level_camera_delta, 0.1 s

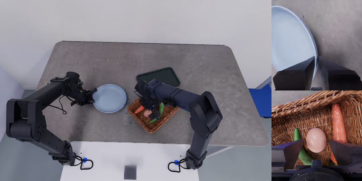R 81 806 356, 1 100 -1, -45 2 90, 59. L -234 792 412, 43 90 12, -85 44 -28, 5. Camera 858, 1 85 53, 100 -1 0

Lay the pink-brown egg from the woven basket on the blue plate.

R499510501501500501499 L509467501502503494495
